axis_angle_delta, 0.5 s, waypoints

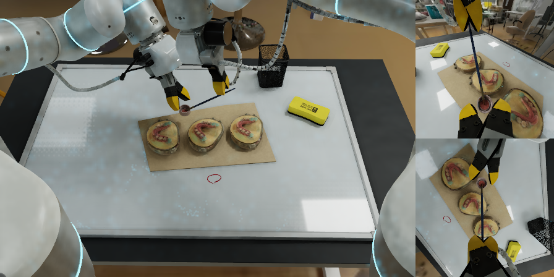R 775 -32 160, -8 -19 -98, 93 -38 -1, 3. L 814 70 74, -42 -49 -76, -76 65 0, 30. Camera 62 29 838, 64 -2 -77, -3 -100 0

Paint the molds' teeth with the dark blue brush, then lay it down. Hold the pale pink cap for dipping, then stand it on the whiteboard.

right position: -0.7 -3.6 2.1; rotation: 0.03 -0.02 1.00 4.4; gripper: 0.0
left position: 0.0 0.0 0.0; rotation: 0.11 -0.72 -0.68 0.3; gripper: 0.0
